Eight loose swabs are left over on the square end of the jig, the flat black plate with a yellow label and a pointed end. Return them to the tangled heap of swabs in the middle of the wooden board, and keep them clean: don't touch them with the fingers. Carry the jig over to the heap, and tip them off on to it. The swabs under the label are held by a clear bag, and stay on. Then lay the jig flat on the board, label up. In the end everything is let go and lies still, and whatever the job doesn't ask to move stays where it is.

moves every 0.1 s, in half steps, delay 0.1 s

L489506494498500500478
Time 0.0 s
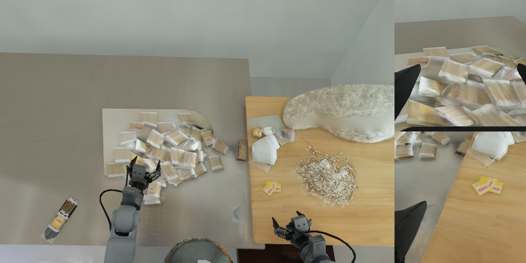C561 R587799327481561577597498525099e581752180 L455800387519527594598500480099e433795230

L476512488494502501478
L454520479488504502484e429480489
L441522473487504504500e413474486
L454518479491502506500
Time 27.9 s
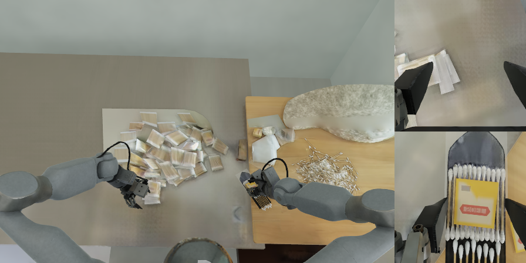C561 R569833365478591535586501551059e627695296 L451822347540590484462501407076e382692308

R547498517500516500500
R558496521500520500500
R573496526502524500500e519512468
R547496517500516500500e515512477
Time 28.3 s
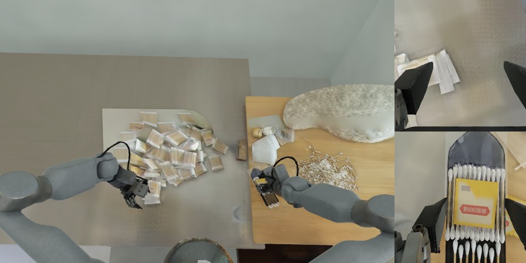C561 R580832369483591538592501539059e630696292 L451822347540590484462501407076e382692308

R545498517500516500500
R557496523502520500500
R573498524502524500500
R545498517500516500500
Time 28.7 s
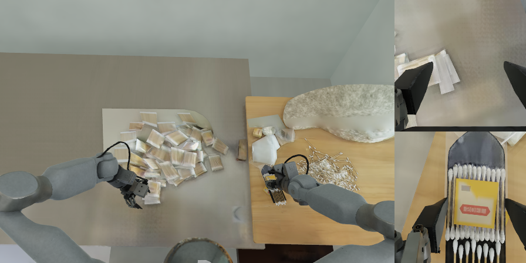C561 R591832372489591540597501526059e632698288 L451822347540590484462501407076e382692308

R545498517500516500500
R558498521500520500500
R575498524502524498500
R547496517502516500500
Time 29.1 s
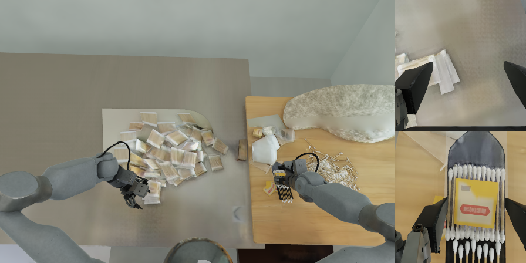C561 R603832376494591541599501512059e633698287 L451822347540590484462501407076e382692308

R545496517500514500500
R558498521500520500500
R573496526502524500500
R548498519502516500500
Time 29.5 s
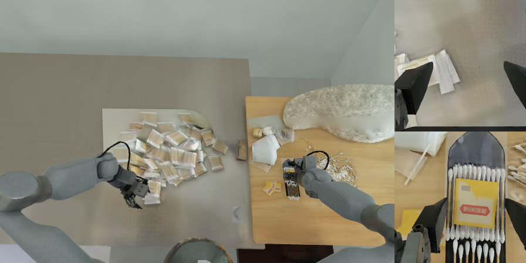C561 R614832379500591541600501498059e633699286 L451822347540590484462501407076e382692308

R548496519500516500500
R558498519500520500500
R573496526502522498500e501514504
R546496519502514500500
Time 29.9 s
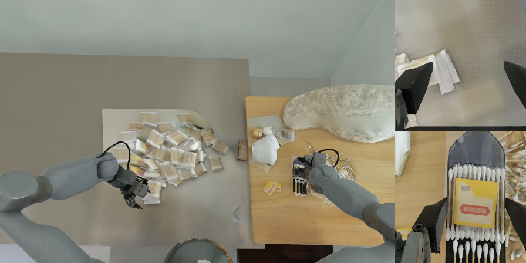C561 R625832383506591540599501485059e633700287 L451822347540590484462501407076e382692308

R546496519502516500500
R560498519500522500500
R573496524500524498500
R548496520502514498500
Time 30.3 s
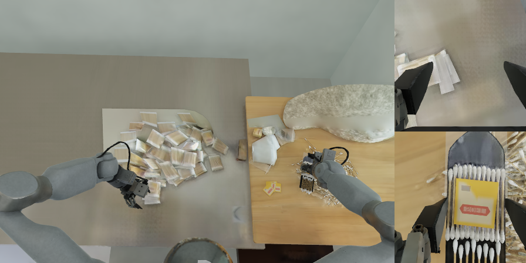C561 R637832386511591539596501471059e633702289 L451822347540590484462501407076e382692308

R546496519502514500500
R558498519500520502500
R573496526500524500500
R548496520500516498500
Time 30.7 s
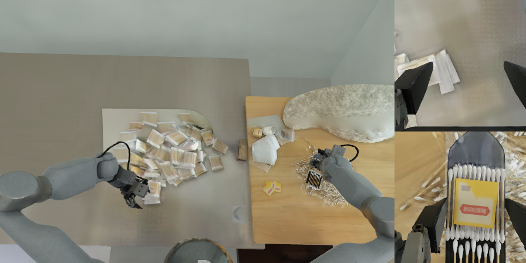C561 R648832390516591537591501458059e631704292 L451822347540590484462501407076e382692308

R548496519502516498500
R558498521502520500500
R575496524504524497500
R550494518504514497500
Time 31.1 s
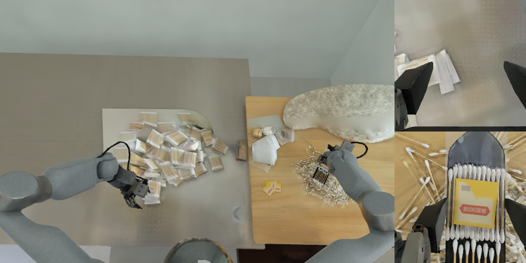C561 R659832394522591535584501446059e629707296 L451822347540590484462501407076e382692308

R547496517503514495500
R558498519503520495500
R562496522503520495500
R547494517504514497500
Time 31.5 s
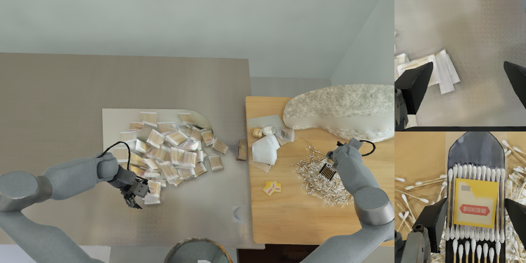C561 R670832397528590534577500436059e626711301 L451822347540590484462501407076e382692308

R539496514504512497500
R534498513503512495500
R531498513503510495500
R524498510504508497500
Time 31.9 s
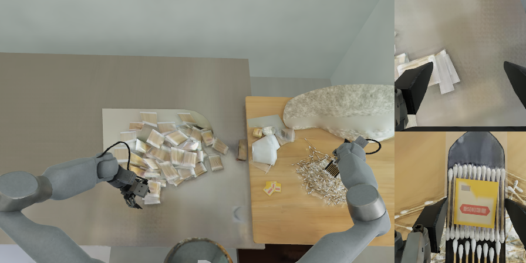C561 R678832400533588533570500429059e623715304 L451822347540590484462501407076e382692308

R520496509504508497500e498520498
R515498508502506498500e500518498
R510498509
R513498504502504500500
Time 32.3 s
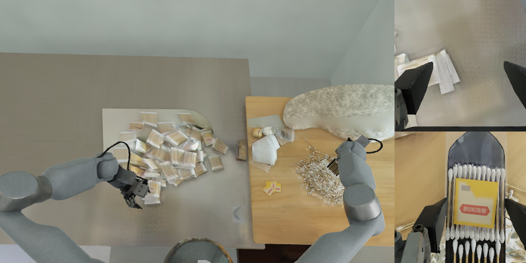C561 R682832401536587532567500426059e622718305 L451822347540590484462501407076e382692308

R511498506504504497500
R510500509504504497500
R505500507
R503498504
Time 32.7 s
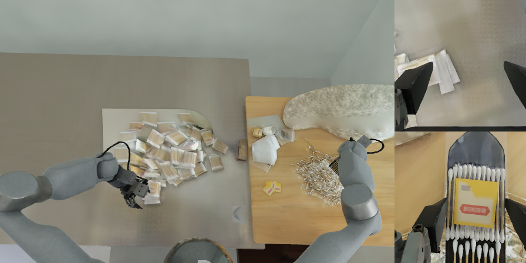C561 R685832401539586533565500424059e621720306 L451822347540590484462501407076e382692308

hold
R496498503
hold
hold
hold
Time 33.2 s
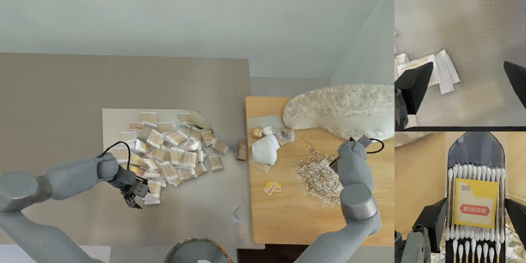C561 R685831402539586533565500424059e621720306 L451822347540590484462501407076e382692308

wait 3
R500494500503500495500
R498490500509502490500
R489486498514500484500
R481482495516498477500
R474484492516498477500
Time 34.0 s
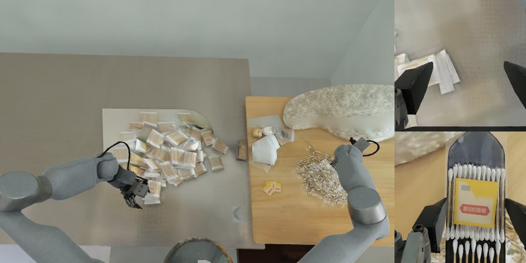C561 R686827402549578540563500423059e625717302 L451822347540590484462501407076e382692308

R472486492517498479500
R476484490518498477500
R480484487518498477500
R482480489516498477500
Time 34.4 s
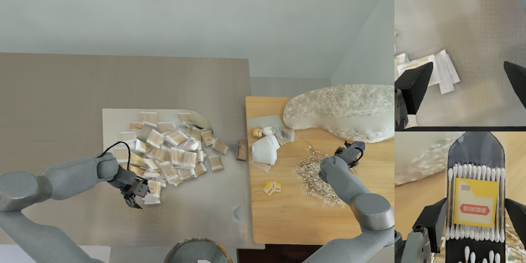C561 R684821402562561550563500423059e628714297 L451822347540590484462501407076e382692308

R487472492516498475500
R491470495515498479500e492494511
R493472497513498482500e492494513
R496476501510498486500
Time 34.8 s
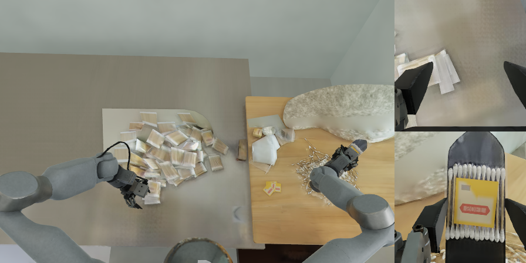C561 R683814400570542557564499423059e628714298 L451822347540590484462501407076e382692308

R496488501505498493500
R498496498
hold
hold
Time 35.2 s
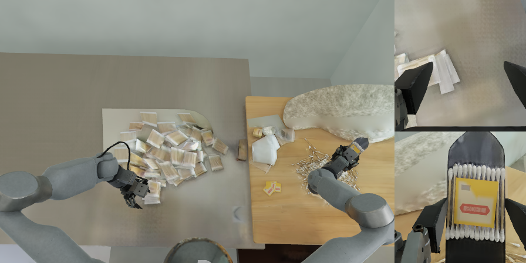C561 R682811401572537559564499423059e627714298 L451822347540590484462501407076e382692308

hold
hold
R504506489496500503500
R509510480495498505500
R521516458490496512500
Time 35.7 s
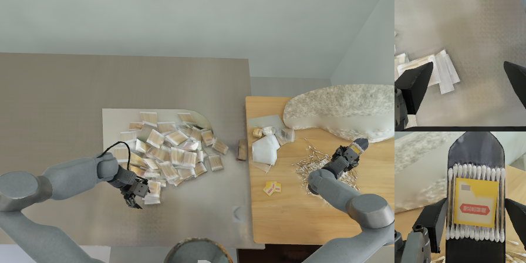C561 R683812399571538559564499424059e628713297 L451822347540590484462501407076e382692308

R527522443485494519500
R520512460492498511500
R517512465492498511500
R515520455486494516500
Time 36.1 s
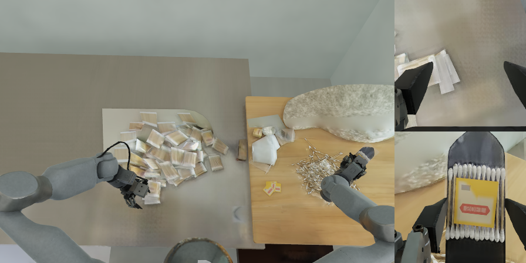C561 R687815390565550557567499425059e634710287 L451822347540590484462501407076e382692308

R533516440486496516500
R529520441486494516500
R525520445485494519500
R527518445485496517500
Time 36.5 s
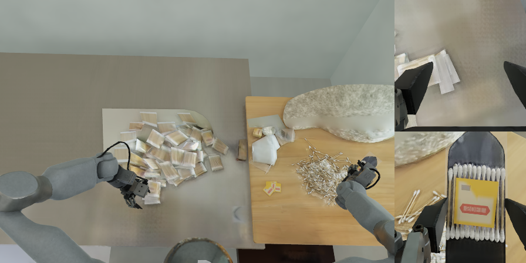C561 R691820379555564554570499429059e638707276 L451822347540590484462501407076e382692308

R532514446486496514500
R531518442485496517500
R533516444486496514500
R536514445486496512500
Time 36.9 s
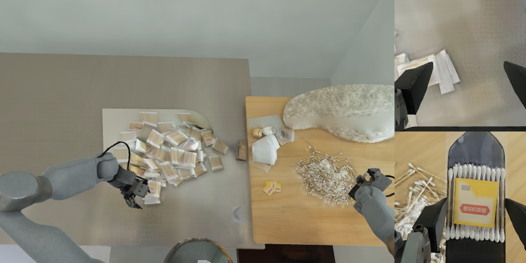C561 R696824367545576547573500432059e640706267 L451822347540590484462501407076e382692308

R533518442482496515500
R533516444484496515500
R534526448486496512500
R532536448486498510500
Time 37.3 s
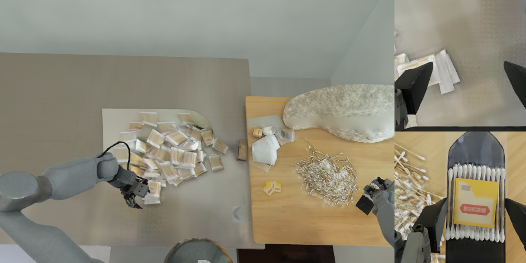C561 R701829356534585540576500435059e640707265 L451822347540590484462501407076e382692308

R530540450486498510500
R521524470493498505500
R515524483
R503532495498500500500
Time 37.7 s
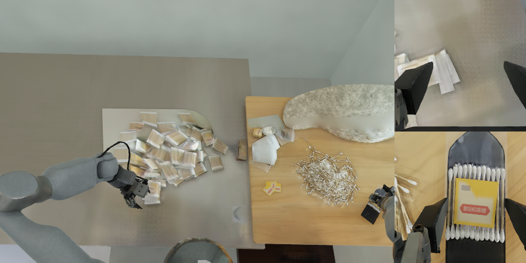C561 R706835348528590534577500436059e639708270 L451822347540590484462501407076e382692308

R501534494
R505526495498498500500
R503522495
R502514498
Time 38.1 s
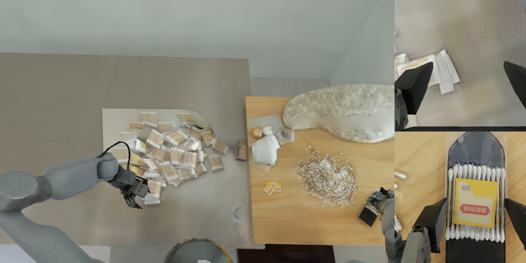C561 R706841347527590533577500436059e638711274 L451822347540590484462501407076e382692308

R500512500
R500512502
R499512504e492506526
R498512502e490504528
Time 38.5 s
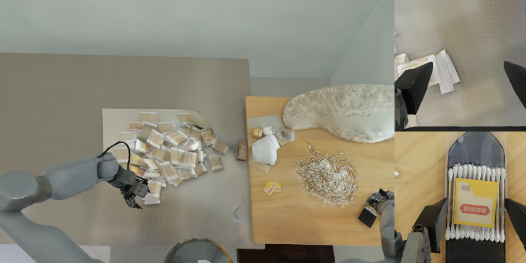C561 R706844346527590533577500436059e638712277 L451822347540590484462501407076e382692308

R502512498
R504506497
hold
hold
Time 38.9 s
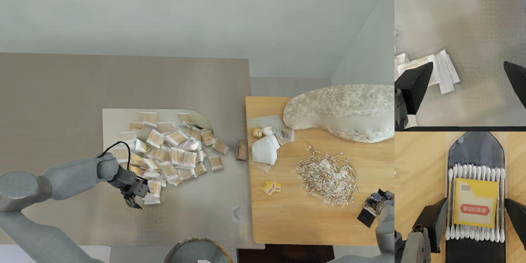C561 R707846346527590533577500436059e636713280 L451822347540590484462501407076e382692308

hold
hold
R498500500498500502540
R498500500498500502540
R500490502500500500529
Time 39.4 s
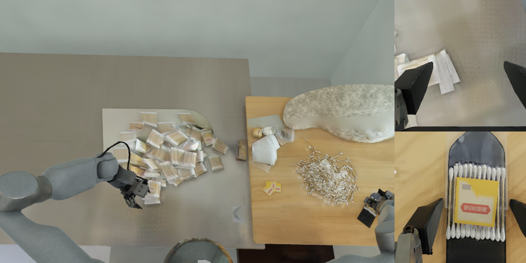C561 R706846347527591532577500436078e636713280 L451822347540590484462501407076e382692308

R500486500500500500511
R500468498
R499454496
R493432493
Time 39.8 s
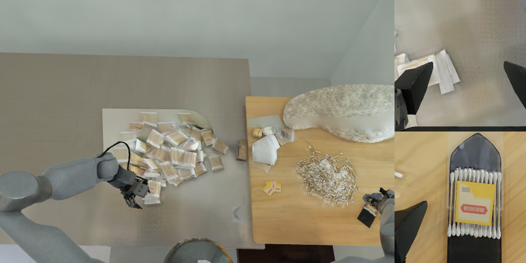C561 R707841347527591532577499437098e638710276 L451822347540590484462501407076e382692308

R484420490
R476418488
R470420491
R473442498505500503500e502558390
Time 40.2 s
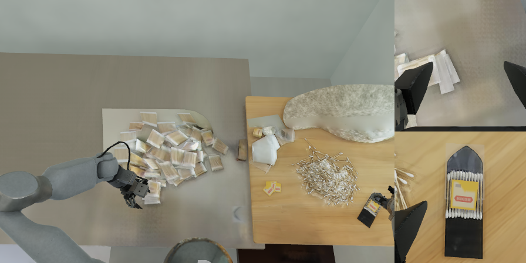C561 R706825342528591530577497437098e641706257 L451822347540590484462501407076e382692308

R477456510507500503500
R486476510
R495492507
hold
